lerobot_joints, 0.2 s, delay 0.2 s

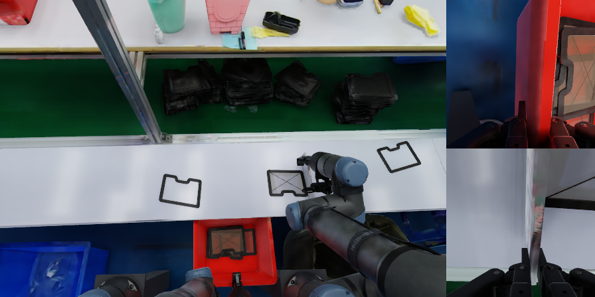R joints -79 -100 -145 1 86 186, 472 -362 53, 45 3 -89, -6 100 0, 8. L joints -170 -122 -141 -4 115 -173, 50 -81 -84, 42 3 -91, 90 6 42, 15. Camera 146 5 941, 38 -5 -92, -2 -100 4
{"right_j1.pos": -78.6, "right_j2.pos": -99.8, "right_j3.pos": -144.7, "right_j4.pos": 0.9, "right_j5.pos": 86.3, "right_j6.pos": 186.1, "right_grip.pos": 10, "left_j1.pos": -169.6, "left_j2.pos": -122.0, "left_j3.pos": -140.9, "left_j4.pos": -4.1, "left_j5.pos": 114.7, "left_j6.pos": -173.1, "left_grip.pos": 17}

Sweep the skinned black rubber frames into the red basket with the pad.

{"right_j1.pos": -75.9, "right_j2.pos": -100.7, "right_j3.pos": -143.2, "right_j4.pos": 0.4, "right_j5.pos": 86.3, "right_j6.pos": 186.2, "right_grip.pos": 0, "left_j1.pos": -169.6, "left_j2.pos": -122.0, "left_j3.pos": -140.9, "left_j4.pos": -4.1, "left_j5.pos": 114.7, "left_j6.pos": -173.1, "left_grip.pos": 0}
